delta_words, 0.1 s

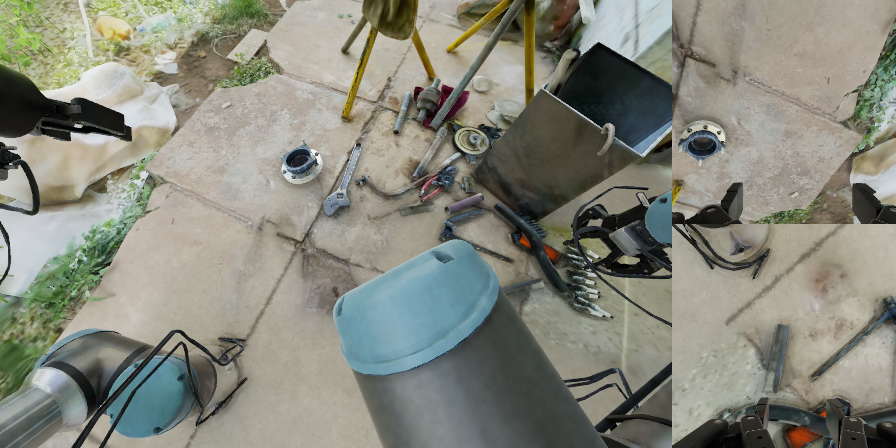R 525 522 176, 0 100 -1, -41 1 91, 52. L -359 328 298, 0 89 45, -100 0 -1, 88. Camera 736, 2 91 41, 100 -2 0

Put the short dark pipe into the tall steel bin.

R left 11 down 107 near 33 cw 10 close 1
